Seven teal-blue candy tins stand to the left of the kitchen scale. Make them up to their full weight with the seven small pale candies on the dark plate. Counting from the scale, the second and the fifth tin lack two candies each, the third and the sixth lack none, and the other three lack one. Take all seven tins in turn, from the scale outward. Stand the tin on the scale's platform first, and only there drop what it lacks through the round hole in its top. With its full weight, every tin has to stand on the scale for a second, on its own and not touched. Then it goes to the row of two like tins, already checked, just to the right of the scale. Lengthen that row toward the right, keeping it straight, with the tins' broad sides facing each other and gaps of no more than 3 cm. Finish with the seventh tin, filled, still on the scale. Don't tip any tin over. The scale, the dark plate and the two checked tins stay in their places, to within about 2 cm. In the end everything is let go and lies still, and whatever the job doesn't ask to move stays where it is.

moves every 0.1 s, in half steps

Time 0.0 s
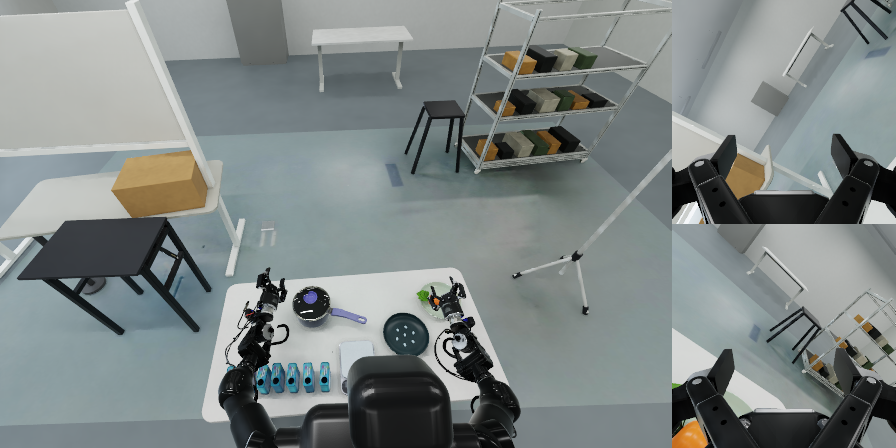C546 R606768424495501600575434504088e615743302 L432758428504498600445417501088e424732307

L505502487495500509463
L510504473491502518463
L514504444480506537476
L519508422471510550494
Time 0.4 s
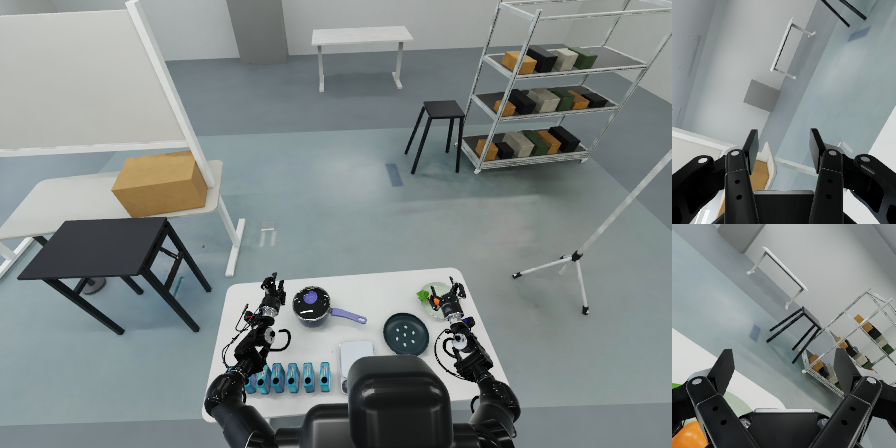C546 R606768424495501600575434504088e615743302 L436760420506511599462408513052e416727302

L521504409470516557500
L520504407468518560500
L522502408468522560500
L524496408470526557500
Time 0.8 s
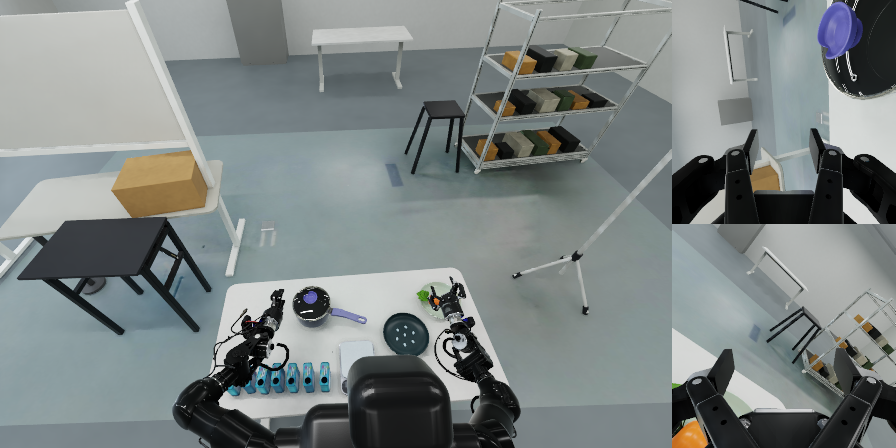C546 R606768424495501600575434504088e615743302 L441763400511539591508408539052e405712294

L523496410471530555500
L525494411473534556500
L524494413473538551500
L528496413472540548500
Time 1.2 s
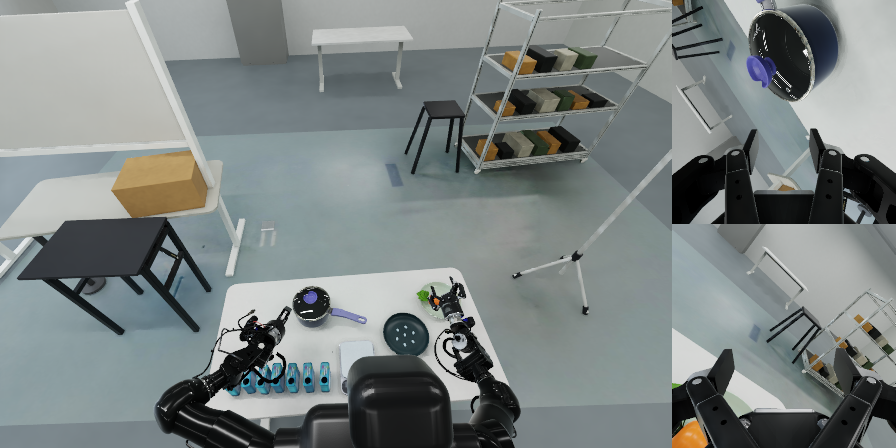C546 R606768424495501600575434504088e615743302 L446764380513564576553431549052e402698291

L528500413473542547500
L537504413473544542500
L546520413473538538500
L561528419475534534500
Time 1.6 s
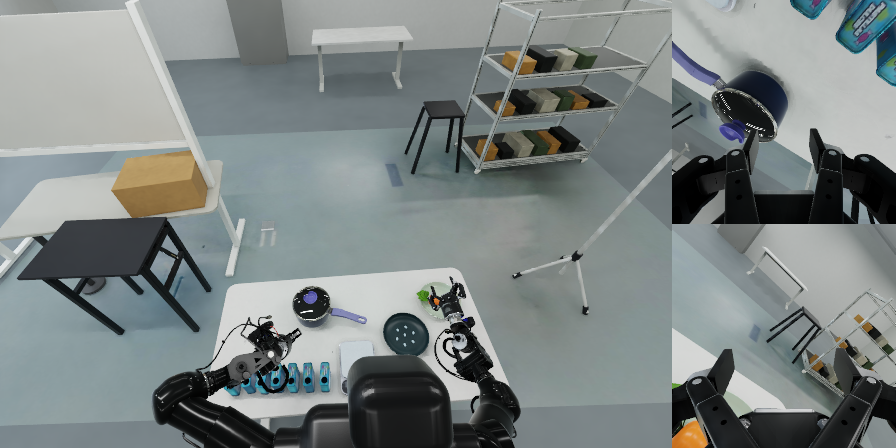C546 R606768424495501600575434504088e615743302 L453770360510583554582462544052e406688296

L577534419477536531500e589412602
L584538423478538529500
L584550418473538524500
L583560408471538521500
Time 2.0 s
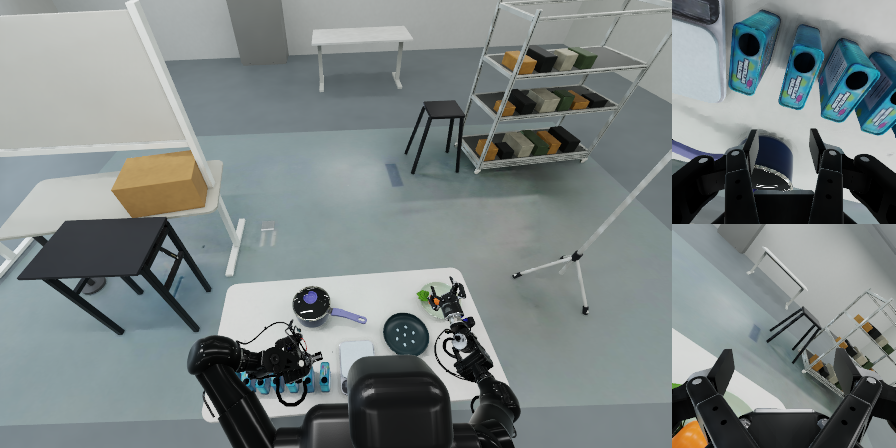C546 R606768424495501600575434504088e615743302 L469779342504594535595485527052e425678315

L577562410471536516500
L573560414473534513500
L552544437480524508500e589512538
L535530455485518503500e570500521
